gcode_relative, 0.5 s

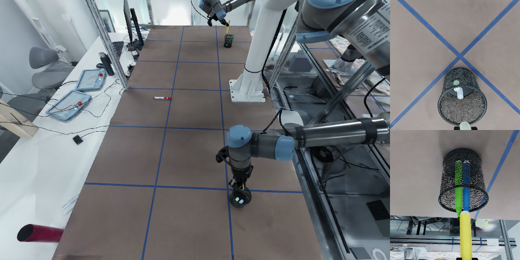R 120 -712 210, -82 -6 -56, 7 -100 -1, 13. L 184 828 192, -22 22 -95, -72 -69 0, 14. Camera 380 1054 923, 2 -58 -82, -100 -3 0

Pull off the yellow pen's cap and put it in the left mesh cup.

T1 G91 G1 X-12.4 Y-1.3 Z-20.1 A0.4 B-9.6 C-0.2 S0.0
T2 G91 G1 X-3.3 Y4.6 Z-24.6 A-3.2 B-1.6 C0.4 S0.1
